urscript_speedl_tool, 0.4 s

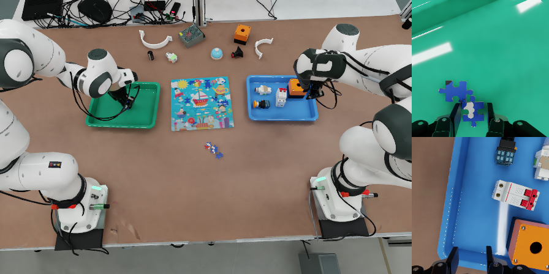R 433 924 621, 0 100 0, -18 0 98, 36. L -407 1057 652, 1 100 -2, 92 -2 -40, 35. Camera 1076, -1 91 41, 100 1 0

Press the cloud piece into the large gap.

speedl(in_tool([0.000, 0.000, 0.000, 0.00, 0.00, 0.00]), a=5) # right
rq_move(152) # right
speedl(in_tool([0.000, 0.000, 0.001, 0.00, 0.01, -0.01]), a=5) # left
rq_move(158) # left
